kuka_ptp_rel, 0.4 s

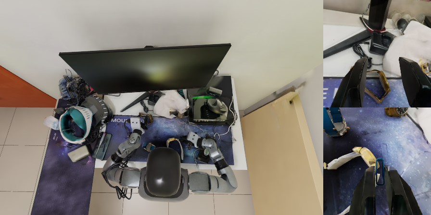R joints -7 -56 12 -20 32 14 53, 206 -96 78, 22 84 -49, 94 -31 -11, 9. L joints -14 47 -8 -42 -75 30 45, 311 133 143, 92 -15 -36, -8 -97 21, 37. Camera 76 24 1013, 32 1 -95, 6 -100 1

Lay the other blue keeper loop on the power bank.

R: PTP_REL {A1 10.27, A2 -4.68, A3 -9.58, A4 22.39, A5 -3.84, A6 -29.93, A7 23.23}
R: GRIP(0.0)
L: PTP_REL {A1 -17.88, A2 -2.92, A3 -8.16, A4 16.74, A5 -23.41, A6 10.01, A7 18.09}
L: GRIP(37.6)
